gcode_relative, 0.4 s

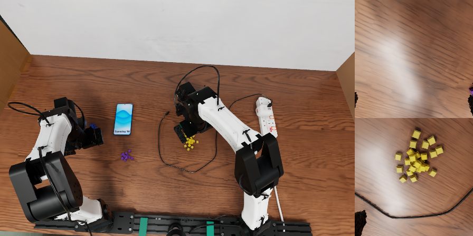R 321 -50 108, -2 -2 -100, 53 -85 1, 94. L 250 355 87, -1 -1 -100, 39 -92 0, 95. Camera -13 16 884, 46 0 -89, 5 -100 2

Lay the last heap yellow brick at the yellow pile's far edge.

T1 G91 G1 X-0.2 Y0.1 Z0.1 A0.0 B0.0 C0.0 S95.0
T2 G91 G1 X0.0 Y0.0 Z0.0 A0.0 B0.0 C0.0 S94.7
